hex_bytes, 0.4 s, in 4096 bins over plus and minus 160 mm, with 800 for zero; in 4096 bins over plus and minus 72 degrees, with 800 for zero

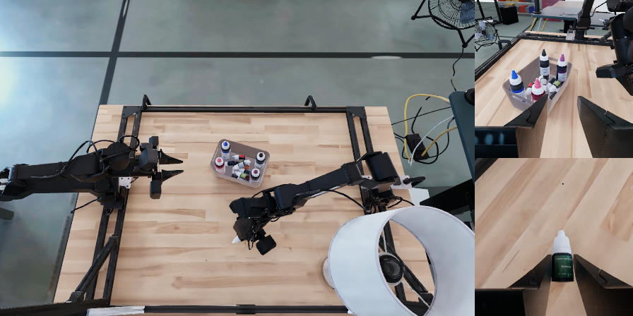R 17 950 149, -48 81 -35, -55 4 83, 20. L -178 813 337, 93 34 15, 16 0 -99, 27. Camera 1006, 0 91 41, 100 0 0

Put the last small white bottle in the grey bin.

6E5C7E53E6ED6DC9ECED7800800800800800800AC7
